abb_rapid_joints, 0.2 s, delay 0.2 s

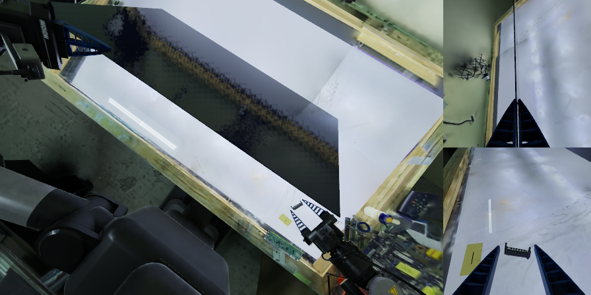R joints -1 -90 17 -98 30 -61 -12, 307 -257 10, 14 83 -55, 99 -17 0, 52. L joints 80 101 104 -76 -26 -85 21, 357 387 335, 50 -65 -58, -76 -1 -65, 3. Camera 351 18 714, -5 10 -99, 58 -80 -11
T_ROB_R: MoveAbsJ [-1.1,-90.4,16.9,-97.8,30.2,-60.6,-12.3], vmax, fine, tool0;
T_ROB_R: g_MoveTo 51.8;
T_ROB_L: MoveAbsJ [79.6,101.1,104.0,-76.3,-25.6,-85.2,21.4], vmax, fine, tool0;
T_ROB_L: g_MoveTo 2.6;

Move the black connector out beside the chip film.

T_ROB_R: MoveAbsJ [-0.8,-91.2,16.4,-98.3,29.6,-60.7,-12.2], vmax, fine, tool0;
T_ROB_R: g_MoveTo 54.4;
T_ROB_L: g_MoveTo 0.0;
